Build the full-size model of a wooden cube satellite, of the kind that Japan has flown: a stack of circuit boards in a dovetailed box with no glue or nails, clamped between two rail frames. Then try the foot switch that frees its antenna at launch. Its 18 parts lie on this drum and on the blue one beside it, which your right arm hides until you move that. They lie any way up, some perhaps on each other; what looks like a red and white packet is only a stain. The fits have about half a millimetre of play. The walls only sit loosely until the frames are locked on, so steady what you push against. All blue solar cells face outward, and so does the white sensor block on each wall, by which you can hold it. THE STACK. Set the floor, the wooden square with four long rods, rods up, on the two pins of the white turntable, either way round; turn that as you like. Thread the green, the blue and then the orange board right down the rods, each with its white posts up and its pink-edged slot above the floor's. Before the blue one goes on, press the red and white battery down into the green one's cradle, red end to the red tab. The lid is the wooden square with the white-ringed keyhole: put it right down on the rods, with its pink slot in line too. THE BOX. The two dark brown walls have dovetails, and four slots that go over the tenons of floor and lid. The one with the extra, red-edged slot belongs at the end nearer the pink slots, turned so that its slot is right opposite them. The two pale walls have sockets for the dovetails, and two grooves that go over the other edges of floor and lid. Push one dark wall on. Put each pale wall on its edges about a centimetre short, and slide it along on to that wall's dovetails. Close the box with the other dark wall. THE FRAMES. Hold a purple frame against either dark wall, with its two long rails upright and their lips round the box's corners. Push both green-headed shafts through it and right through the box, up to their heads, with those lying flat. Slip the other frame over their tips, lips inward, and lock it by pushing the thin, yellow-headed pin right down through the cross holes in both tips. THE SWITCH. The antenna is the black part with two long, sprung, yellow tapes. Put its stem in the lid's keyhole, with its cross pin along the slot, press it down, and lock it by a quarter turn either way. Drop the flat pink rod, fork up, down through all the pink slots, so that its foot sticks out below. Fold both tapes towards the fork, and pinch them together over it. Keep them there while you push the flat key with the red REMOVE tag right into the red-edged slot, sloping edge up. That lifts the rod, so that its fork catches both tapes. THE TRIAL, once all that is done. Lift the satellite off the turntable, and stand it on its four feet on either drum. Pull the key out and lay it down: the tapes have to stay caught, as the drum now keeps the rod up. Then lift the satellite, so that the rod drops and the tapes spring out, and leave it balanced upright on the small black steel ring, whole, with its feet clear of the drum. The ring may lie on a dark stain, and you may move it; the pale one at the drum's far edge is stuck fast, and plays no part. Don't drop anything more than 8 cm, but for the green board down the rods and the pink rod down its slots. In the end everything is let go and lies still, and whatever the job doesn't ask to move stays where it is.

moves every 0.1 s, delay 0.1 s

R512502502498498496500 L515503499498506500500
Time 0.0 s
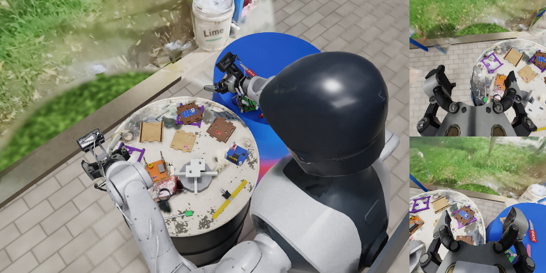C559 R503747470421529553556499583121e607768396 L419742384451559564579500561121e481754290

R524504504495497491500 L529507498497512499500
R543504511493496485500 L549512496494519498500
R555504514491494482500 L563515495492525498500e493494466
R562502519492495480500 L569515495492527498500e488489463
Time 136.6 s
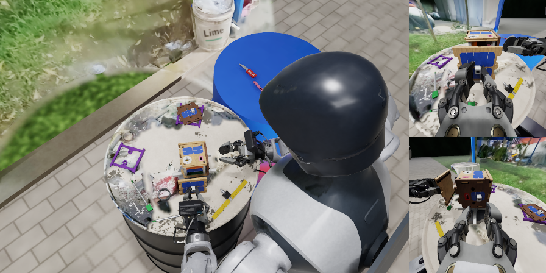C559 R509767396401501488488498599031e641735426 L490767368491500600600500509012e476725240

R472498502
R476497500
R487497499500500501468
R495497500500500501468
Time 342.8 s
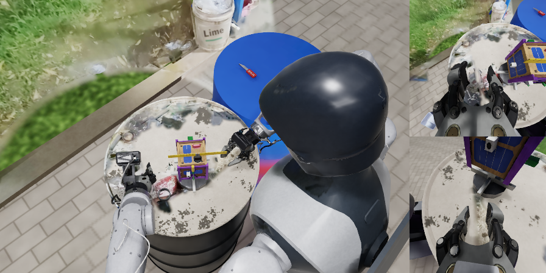C559 R519787407432547444432488572039e622709443 L447755382491547588599499511041e458693254

R518496577528481497500e504487500
R519496574527480497500e497490501
R518496574527481497500
R518495572527480496500
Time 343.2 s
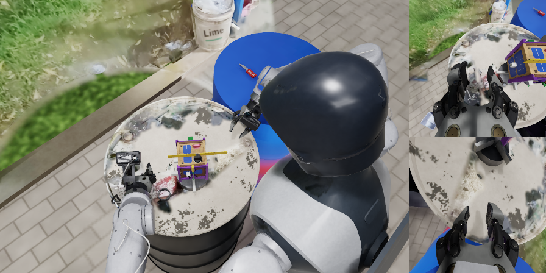C559 R527787433450569448415470542039e623703444 L447755382491547588599499511041e458693254

R518495571526479495500
R519496571526479495500
R519496570527479496500
R520496569527479496500
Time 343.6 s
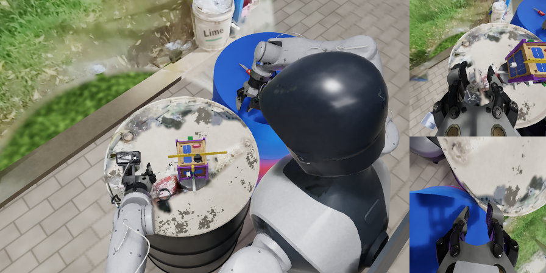C559 R536786462469589466405467500039e616696445 L447755382491547588599499511041e458693254

R520496569527479495500
R521497569527479495500
R521496568526479495500
R522497568526479495500
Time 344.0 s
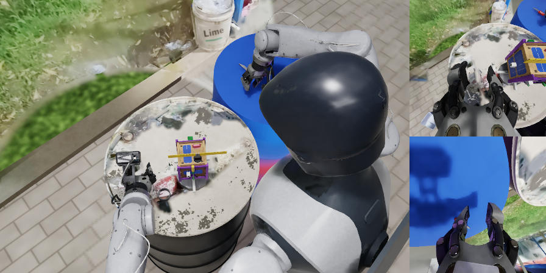C559 R546785494483599500413485454039e610691445 L447755382491547588599499511041e458693254

R517497554521484496500
R513498539515489497500e500505501
R506499520507494498500e501506501
R503502505
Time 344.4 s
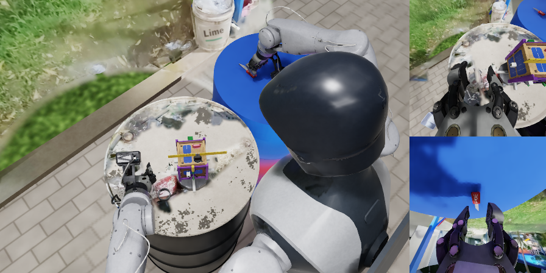C559 R551784511485597520422501437039e609691445 L447755382491547588599499511041e458693254

R501503499
R501502500
hold
hold
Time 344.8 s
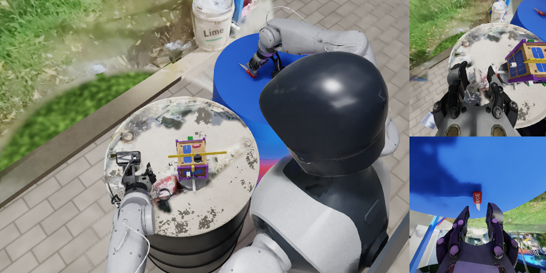C559 R551784512486597520422501437039e609692445 L447755382491547588599499511041e458693254

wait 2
R500504501
R499507501
R498510501500499500500
R497509501
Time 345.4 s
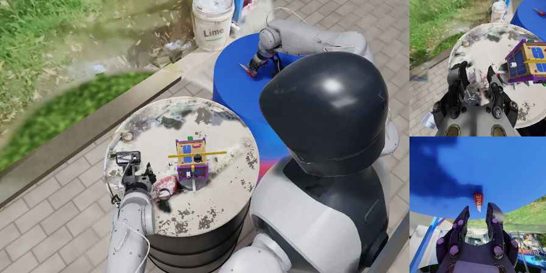C559 R552786512485597520422501437039e609693445 L447755382491547588599499511041e458693254

R498510501
R497509501
R497509501501499500500
R497508501
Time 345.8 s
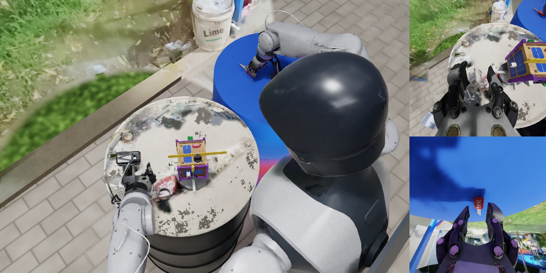C559 R551790513485597520423501437039e607696446 L447755382491547588599499511041e458693254

R498506500
R498506500
R498506501
R498506500
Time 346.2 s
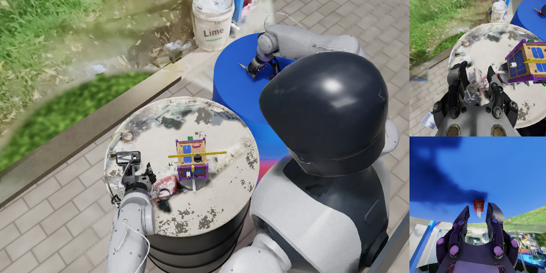C559 R551793514485597520423502436039e606697446 L447755382491547588599499511041e458693254

R498505500
R498505499
R498503499
R499502498
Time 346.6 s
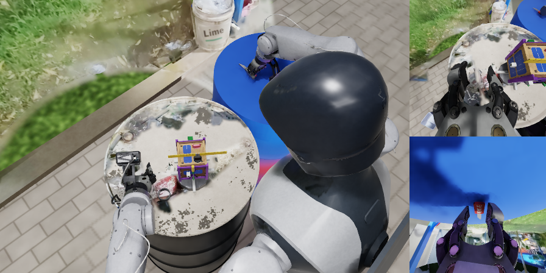C559 R551794514485597521423502436039e605698446 L447755382491547588599499511041e458693254

R499502498
R499502498
R499502498
R499502498
R499502498
R499502498
R499502498499499500461
R499502498499499500461
R499502497499499500475
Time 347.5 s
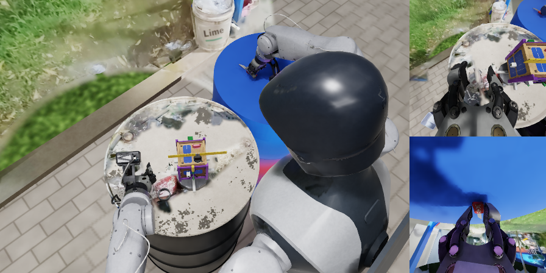C559 R551794514485597521423501436023e605698446 L447755382491547588599499511041e458693254

R499502497500500500478
R499502497500500500478
R500502497499499500478
R500502497
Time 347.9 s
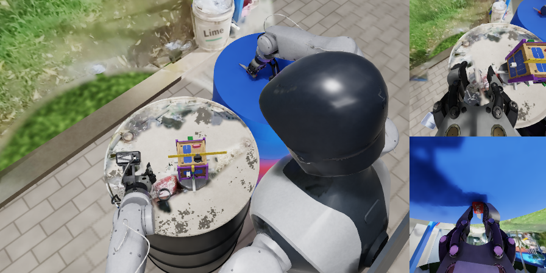C559 R550794514484597521423501436022e605698446 L447755382491547588599499511041e458693254

R500502498
R500502498
R500502498
R500502498
R500502498
R500502498
R500502498
R500492498 L504488500498500500500
R500483498 L508477501496500499500
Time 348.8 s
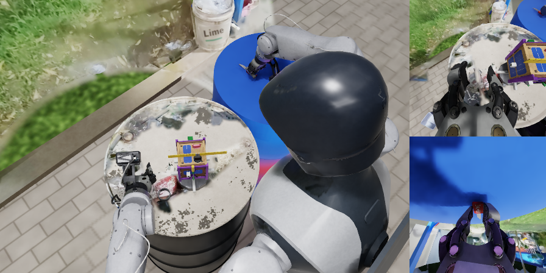C559 R550794513485597519424501435022e606697446 L447755381491550586599498511041e459692253

R495467495496504507490 L518458504494500499500
R490457490492509515490 L525449504491500500500
R484463486488513522490 L540453508489502500505
R482473482485514526490 L550465509487502500505
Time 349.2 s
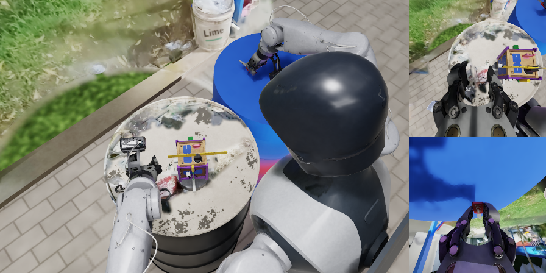C559 R547782509472595512420484443022e612694445 L455741382491560580599497513042e459688254

R484481480484516526490 L559481509486503500500
R484483479483517525490 L561491508485503499500e487482547
R484487478481518522490 L561506507483503499505e489485556
R484489478480519520490 L560515507484503498500
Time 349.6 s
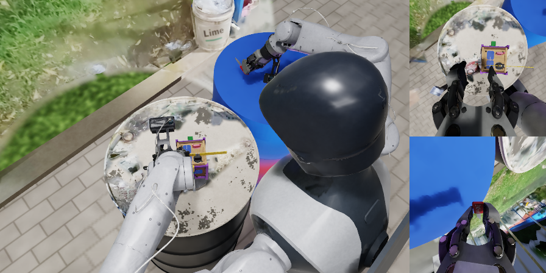C559 R537773499437578500424439476022e626698443 L480735385493578562599499513047e454680272

R484491477479520517490 L545521505486503498500
R485493477478521515490 L528521504489502499500
R484495477478521513490 L512514501494500500500
R485497477477520511490 L504506499
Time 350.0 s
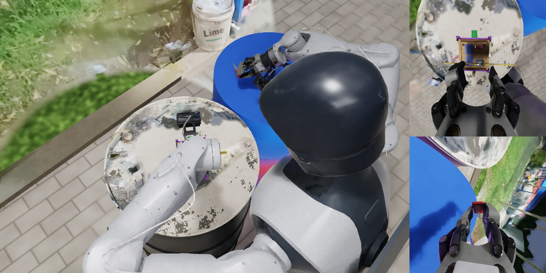C559 R530770489421561500441422521022e634701440 L493743387496587549599499510050e453676288

R484497476475520509490
R484498476475520508490
R483498475475519508490e508509496
R483498476474519507490e506509497
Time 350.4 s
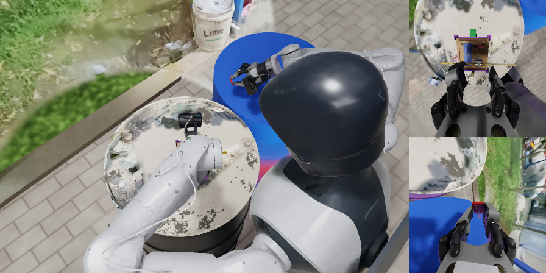C559 R523769481415552504460430560022e637703439 L493743386496587549599499511050e453676289

R483499476472518505490
R483499475471516504490
R481498476471514504490
R480499475471513503490
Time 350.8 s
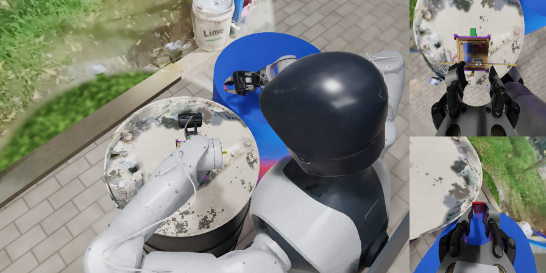C559 R516768471412548506486462591022e638706438 L493743386496587549599499511050e453676289

R481499476470512501490
R481499475469510501490
R480499477469509501490 Le502493500
R481500477469508500490 Le502493500
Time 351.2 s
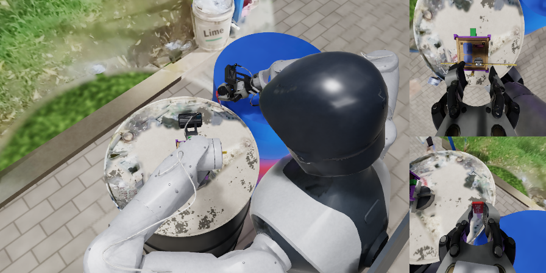C559 R508768460412547498505514599022e633707440 L493743386496587549599498511050e453676290

R481500479469508500490 L500498501
R481500479468507501490
R481500478468505502490e486514503
R481500477468504503490e485517502
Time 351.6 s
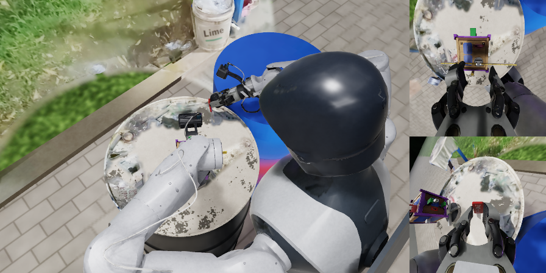C559 R500767451411542485514559579022e627710442 L493743386496587549599499511050e454675290

R481500477467502504490
R481501477467500505490
R481500478468500507490
R482501477468499507490
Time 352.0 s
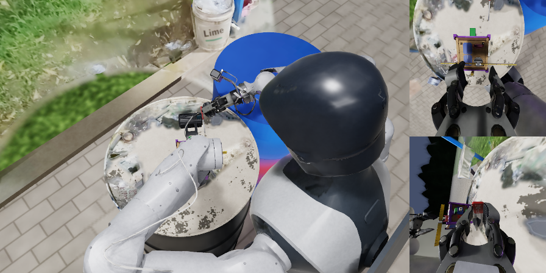C559 R493766441407523470509591541022e620718442 L493743386496587549599499511050e454674290

R482502475468499507490
R481501474468499508490 Le502493499
R489503475481499505490e490524492 Le502493499
R497504479495499501490e501513495
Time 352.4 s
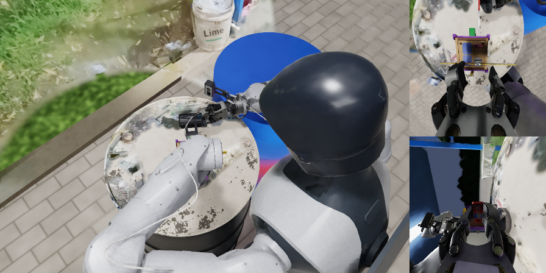C559 R487766431407500463500600502022e613726441 L493743386496587549599499511050e454674290

R500499490
R500499498
R500500503
R500500502
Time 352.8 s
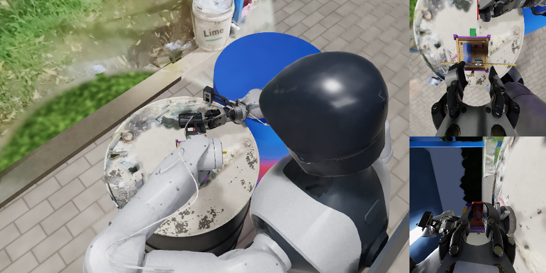C559 R487766428407499463499600500022e613728440 L493743386496587549599499511050e454673290

hold
hold
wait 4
R501499498499501500490 L500509499501501500500
R502498496498502500490 L500518498501502501500
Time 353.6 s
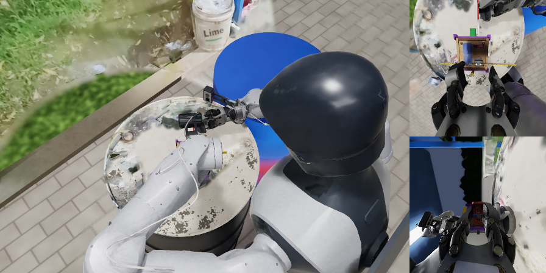C559 R487766429407499464499600500022e614728440 L493744387496586550599499510050e454673291

R503498493 L500516507499501500486
R504498493498501499490 L499506519499500500486
R503499495 L497501527500500500481
R502501496 L498501527500500500488
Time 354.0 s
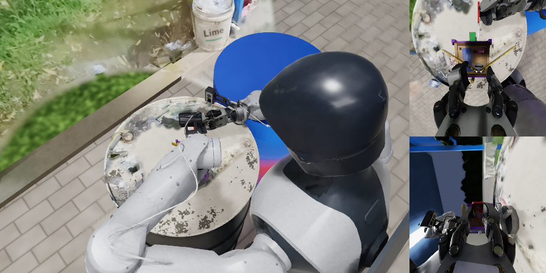C559 R488765427406499466500600498022e615728440 L492747392496587550600500509036e454675295

R501502498 L498501524500500500476
R500501498 L499501520500500499481
R500501498 L499501510500500499489
R500501498 L500501503
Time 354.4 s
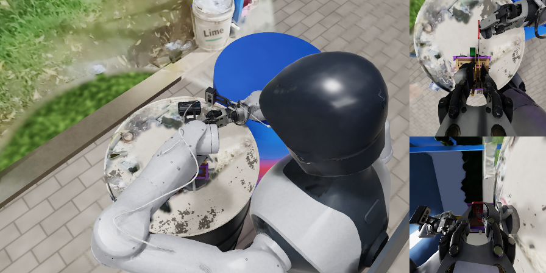C559 R488765427406499466500600498022e616728439 L491747401496587550600499509009e455675302

hold
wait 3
R500500498
R500500498500499501490
R500500496
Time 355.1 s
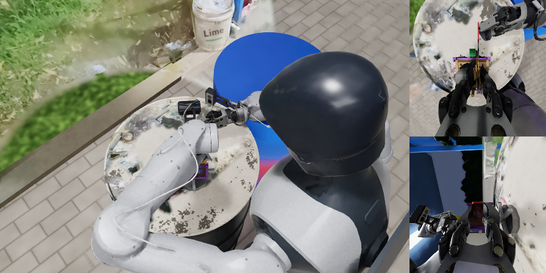C559 R488765426406499465500600498022e616728439 L491748401497587550600499509009e455675302

R500500495
R501500493
R501500493
R502501491
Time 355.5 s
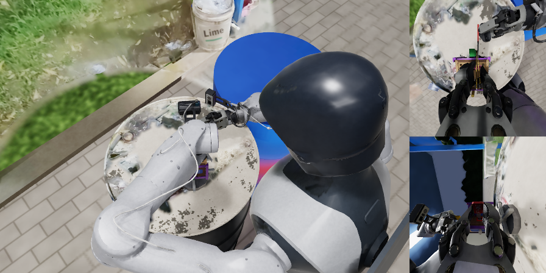C559 R488765425406499466499600498022e616728439 L491748401497587550600499509009e455675302

R500500500500500500490
hold
hold
hold
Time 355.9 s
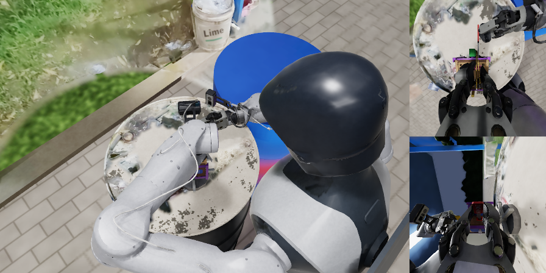C559 R488765425406499466499600498022e616728439 L491748401497587550600499509009e455675303

hold
R499500502 L500500500499499500500
R498500505499498501490 L500500500499498500500
R498499504
R498498503
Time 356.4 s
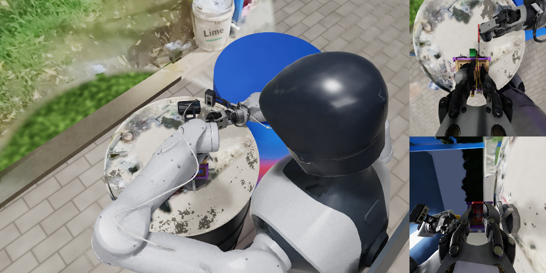C559 R488766426407498464499600497022e615728439 L491748401496587549599499510009e456675303

R499498500
R500498501
R500498501
hold
hold
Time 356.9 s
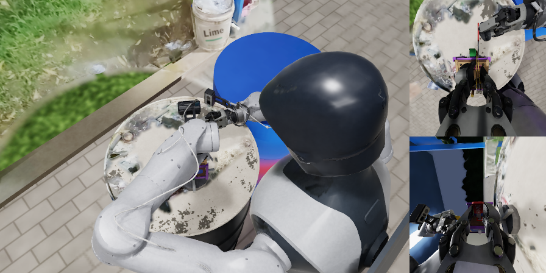C559 R487765426407498464499600497022e615728439 L491748401496587549599499511009e456675303

hold
R500499500
R500498500501500501490
R500498498
R501499495
R501500493
R501501493
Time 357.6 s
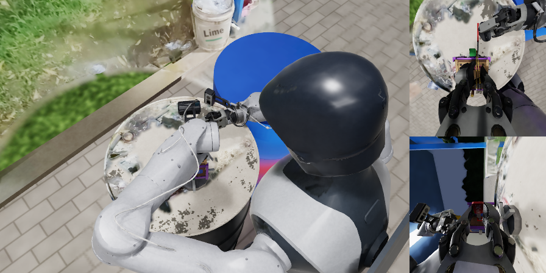C559 R487764425406497465498600498022e615728439 L491748401496587549599499511009e456675303

R501503491
R500500500500500500490
hold
hold
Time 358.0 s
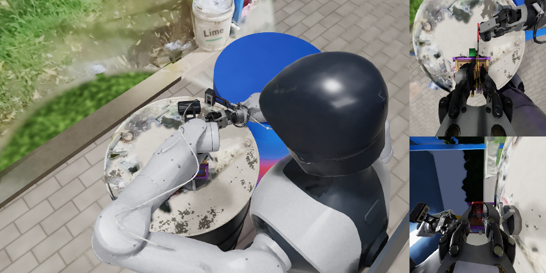C559 R487764425406497465497600498022e615728439 L491748401496587549599499511009e456675303

hold
hold
R499502500 L500499500
R498504501499498501490 L500499500500499501500
R499503500
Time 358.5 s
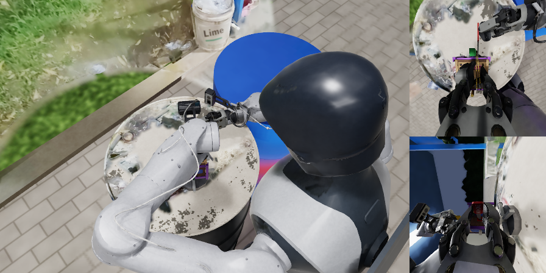C559 R487765425407497465497600498022e615728439 L491748401495587549599499511009e456675303

R499503500
R500502499
R501501499
hold
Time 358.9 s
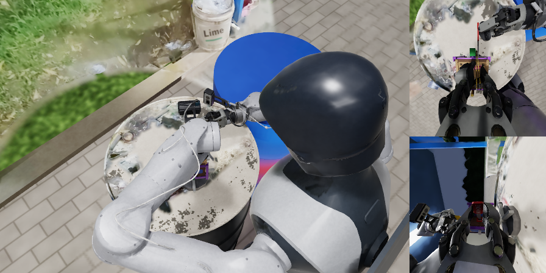C559 R487765426407496464497600498022e614729439 L491748401495587549599500511009e456675303

hold
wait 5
R501500497
R501500495
R501501493
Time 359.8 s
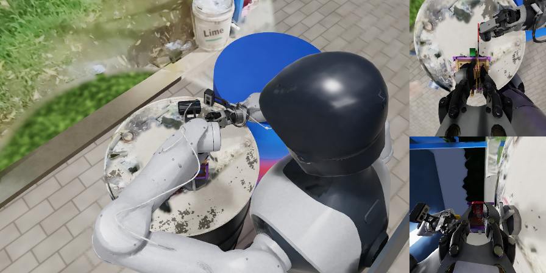C559 R487765425407496464496600498022e614729439 L491747401495587549599500511009e456675304

R501501491
R500500500500500500490
hold
hold
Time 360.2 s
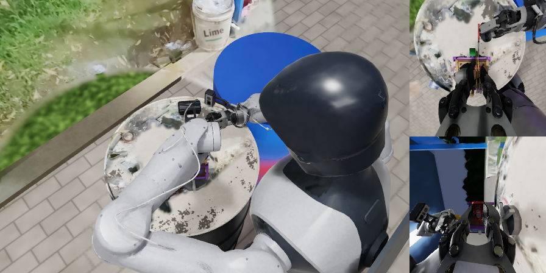C559 R487765425406496465496600498022e615729439 L491747401495587549599500511009e456675304

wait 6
R500500498
hold
hold
hold
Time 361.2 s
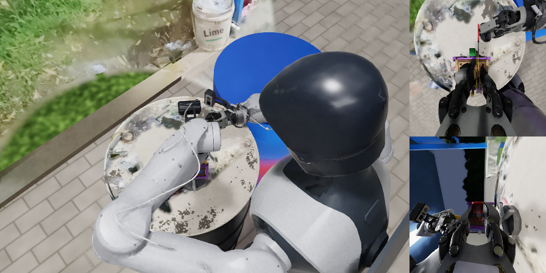C559 R487765425407496465496600498022e615729439 L491747401495587549599500511009e456675304

R504500492500497500490
R505500492500497500490
R504501495
R502501496
R501501497
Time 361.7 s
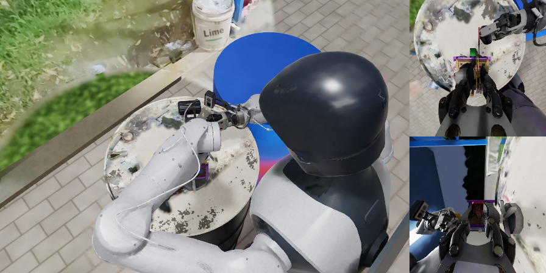C559 R488765422407495462496600498022e615729439 L491747401495587549599500511009e456675304

R501502497
R502502497
R502502496
R500500500
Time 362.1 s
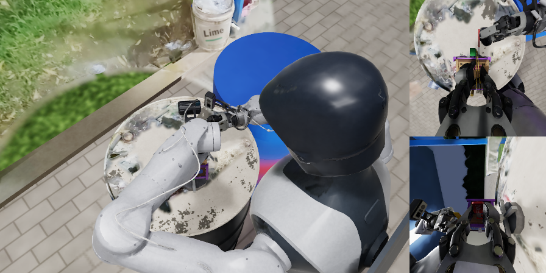C559 R488765421407496463496600498022e615729439 L491747401495587549599500511009e456675304

hold
hold
hold
hold
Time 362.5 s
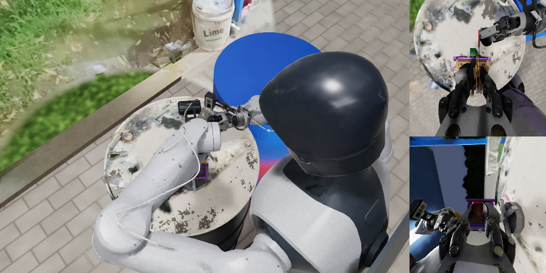C559 R488765421408496462496600498022e615729439 L491747401495587549599500511009e456675304

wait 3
R500502500
R500504500
R500504500
R501504499
R501503499
R501502499
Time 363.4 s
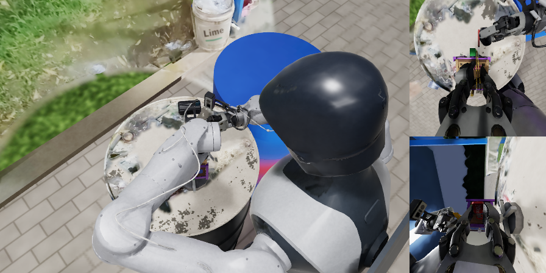C559 R488766421407496462496600498022e615729439 L491747401495587549599500511009e456675304

R501502499
R501502499
R501502499
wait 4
R500502500
R500503500
R500503498
R500502496
R501502494
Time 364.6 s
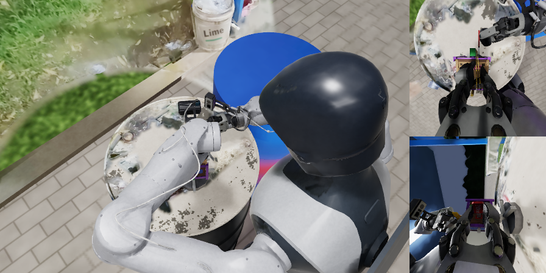C559 R488766421407495463496600498022e615729439 L491747401495587549599500511009e456675304

R501502493
R501502494
R502502493
R502502494
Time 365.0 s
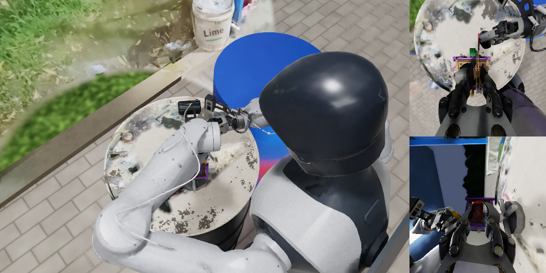C559 R488766418407495463496600498022e615730439 L491747401495587549599500511009e456675304

R501502493
R501502493
R501502493
R501502493
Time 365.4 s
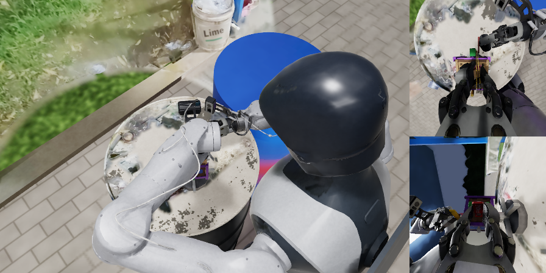C559 R488766416407495463496600498022e615730439 L491747401495587549599500511009e456675304

R501502493
R502502494
R502502493
R501502493
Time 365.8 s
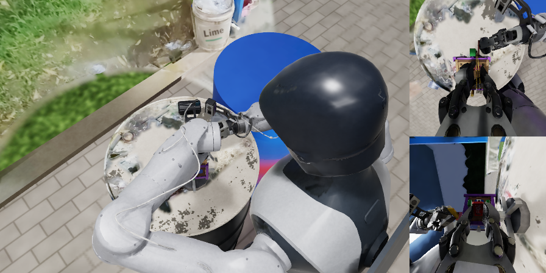C559 R489766414407495463496600498022e616730439 L491747401495587549599500511009e456675304

R501502493
R501502497
R501502498
R501502498
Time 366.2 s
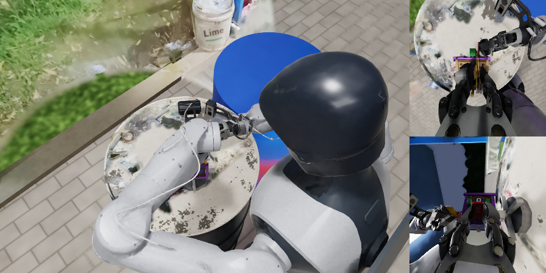C559 R489766413407495463496600498022e616730438 L491747401495587549599500511009e456675304

R501502498
R501502498
R500502498
R500502498
R500502498
R500502498500500500514 L500500500500500500518
R500502498500500500512 L500500500500500500518
R500501498500500500509 L500500500500500500511
R500499500
